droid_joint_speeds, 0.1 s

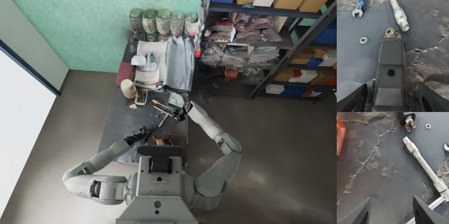R joints -46 -40 63 84 -7 -5 78, 549 -79 102, -28 54 -79, 90 45 -1, 51. L joints 6 57 -49 -109 41 14 1, 455 150 17, 57 -59 -58, -72 -69 0, 62. Camera 21 -27 1373, 43 0 -90, 3 -100 1

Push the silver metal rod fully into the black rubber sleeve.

[0.00, 0.00, 0.00, 0.00, 0.00, 0.00, 0.00, 0.42, -0.01, 0.07, 0.07, -0.18, 0.08, 0.12, -0.04, 0.31]
